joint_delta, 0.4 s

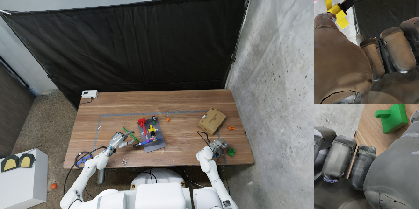R joints -78 -33 0 -124 -118 -5 73, 362 -506 80, -32 -78 -54, -90 42 -8, 79, tips -53 -123 233, -50 -215 234, -13 -144 130, 6 -146 130, 25 -150 123. L joints 61 61 24 -89 32 -42 42, 459 173 179, 37 -80 -47, 76 -3 65, 45, tips -40 136 237, -39 189 236, -12 143 138, 9 144 134, 28 149 125. Camera -86 2 1391, 56 -1 -83, -4 -100 -2

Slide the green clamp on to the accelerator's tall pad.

R534560517544466546508503t500500500i500501500 L500500500500500500500502t500501500i500499500r500500500l500500500
